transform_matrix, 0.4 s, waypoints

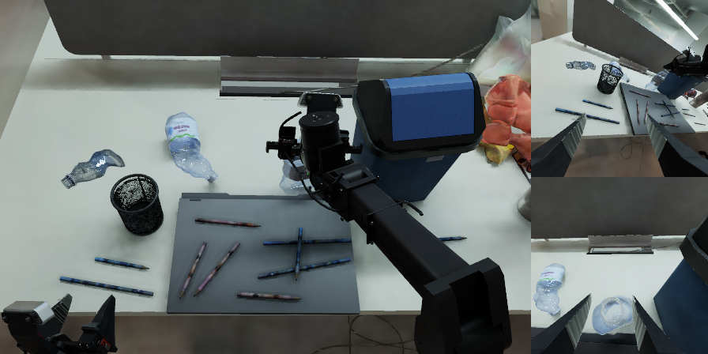R 574 -76 180, 86 10 -49, 7 -99 -8, 54. L 236 273 129, 96 -20 -18, -11 -91 40, 88. Camera -4 -2 856, 57 0 -82, 5 -100 3
right matrix: 0.497 0.072 0.865 0.574 -0.035 -0.994 0.103 -0.076 0.867 -0.082 -0.492 0.180; gripper: 0.054
left matrix: 0.243 -0.110 0.964 0.236 0.370 -0.908 -0.197 0.273 0.897 0.404 -0.180 0.129; gripper: 0.088

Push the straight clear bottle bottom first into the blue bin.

right matrix: 0.518 0.061 0.853 0.573 -0.021 -0.996 0.085 -0.077 0.855 -0.062 -0.514 0.163
